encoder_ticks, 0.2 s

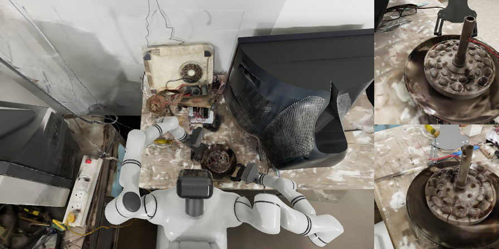R joints -17 72 -121 -105 -92 -37 109, 189 -219 23, 29 52 -80, 87 -49 -1, 66. L joints -69 -105 155 39 49 58 -84, 282 -47 24, -26 -54 -80, -90 44 0, 66. Camera 4 19 1293, 33 2 -94, 2 -100 -1
1849,2870,669,853,1005,1621,3286,66,1258,856,3812,2490,2608,2710,1088,66

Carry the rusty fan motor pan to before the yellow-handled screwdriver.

1841,2859,688,796,1015,1629,3315,66,1252,872,3793,2538,2588,2717,1061,66
